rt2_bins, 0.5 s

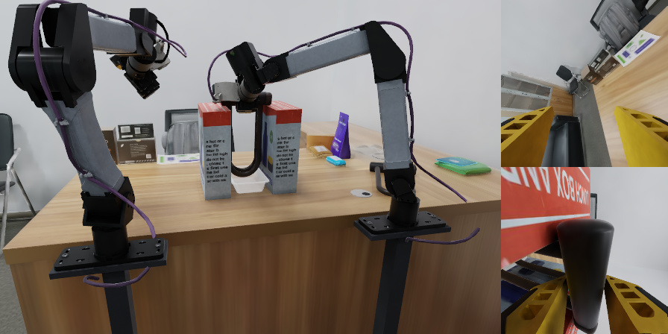R 373 -9 286, 96 -2 -29, 29 -1 96, 41. L 375 307 347, 90 28 -33, -11 -59 -80, 76. Camera -604 174 372, 93 -20 -30, -21 -98 0

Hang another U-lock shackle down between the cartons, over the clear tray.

0 129 128 130 129 126 127 47 128 128 128 128 128 128 46
